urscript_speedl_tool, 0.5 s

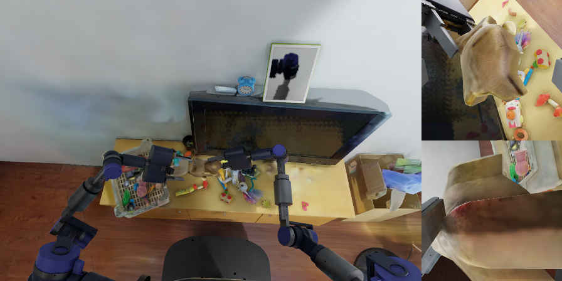R 13 1103 458, -93 36 -5, 36 93 -11, 65. L -111 1040 407, 84 53 6, -34 62 -70, 90. Camera 1436, 0 88 47, 100 0 0

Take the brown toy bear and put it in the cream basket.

speedl(in_tool([0.000, 0.000, 0.000, 0.00, 0.00, 0.00]), a=5) # right
rq_move(85) # right
speedl(in_tool([0.004, -0.008, 0.151, 0.07, -0.16, -0.07]), a=5) # left
rq_move(0) # left
